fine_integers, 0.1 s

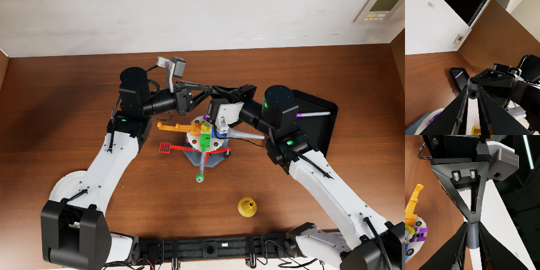R 380 -21 315, 67 71 -21, 50 -23 83, 19. L 381 3 319, 28 -95 -11, -70 -29 65, 16. Camera 30 31 903, 37 -2 -93, -5 -100 0
37952,-2121,31475,14252,18655,18838,1939,38079,327,31913,16872,-4937,8540,1583

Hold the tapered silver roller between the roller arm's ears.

37933,-2109,31450,14257,18672,18838,0,38077,330,31914,16862,-4948,8526,0
